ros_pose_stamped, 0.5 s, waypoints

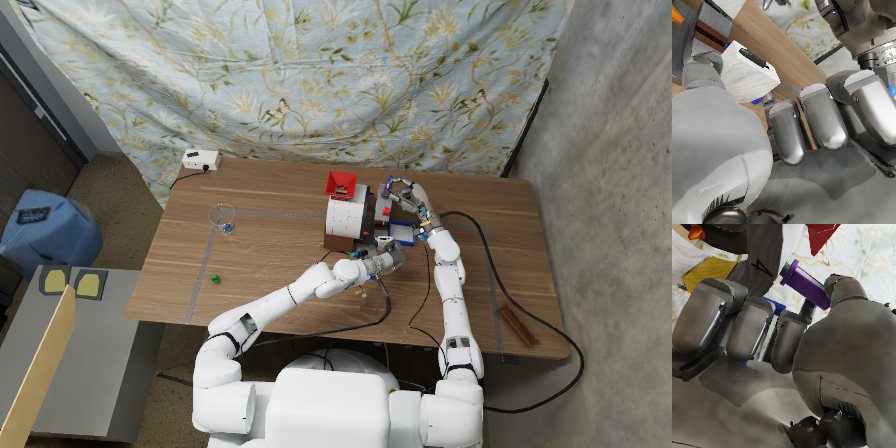R 720 -126 274, 20 98 0, -98 20 8, 15, tips -32 -159 231, -31 -184 232, -9 -152 134, 12 -153 130, 32 -157 124. L 592 -133 136, 97 4 -22, 2 -100 -8, 46, tips -58 142 228, -58 200 230, -23 155 127, -2 156 126, 18 164 119. Camera -106 5 1329, 54 2 -84, 6 -100 1
right_pose: {position: {x: 0.7199, y: -0.1263, z: 0.2738}, orientation: {x: -0.428, y: 0.564, z: 0.468, w: 0.529}}
right_gripper: {position: 0.0152}
right_thumb: {thumb_x: -0.0324, thumb_y: -0.1594, thumb_z: 0.2313}
right_index: {index_x: -0.0309, index_y: -0.1837, index_z: 0.2316}
right_middle: {middle_x: -0.0094, middle_y: -0.1517, middle_z: 0.1339}
right_ring: {ring_x: 0.0119, ring_y: -0.1533, ring_z: 0.1296}
right_little: {little_x: 0.0319, little_y: -0.1566, little_z: 0.1237}
left_pose: {position: {x: 0.5921, y: -0.1332, z: 0.1364}, orientation: {x: -0.782, y: 0.019, z: -0.622, w: 0.039}}
left_gripper: {position: 0.0459}
left_thumb: {thumb_x: -0.0575, thumb_y: 0.1415, thumb_z: 0.2285}
left_index: {index_x: -0.0576, index_y: 0.2004, index_z: 0.2300}
left_middle: {middle_x: -0.0230, middle_y: 0.1554, middle_z: 0.1275}
left_ring: {ring_x: -0.0020, ring_y: 0.1562, ring_z: 0.1259}
left_little: {little_x: 0.0184, little_y: 0.1642, little_z: 0.1195}

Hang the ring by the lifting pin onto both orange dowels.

right_pose: {position: {x: 0.7201, y: -0.1265, z: 0.2739}, orientation: {x: -0.428, y: 0.563, z: 0.468, w: 0.529}}
right_gripper: {position: 0.0000}
right_thumb: {thumb_x: -0.0325, thumb_y: -0.1592, thumb_z: 0.2314}
left_pose: {position: {x: 0.6059, y: -0.1311, z: 0.1412}, orientation: {x: -0.819, y: 0.022, z: -0.573, w: 0.029}}
left_gripper: {position: 0.0000}
left_middle: {middle_x: -0.0230, middle_y: 0.1553, middle_z: 0.1276}
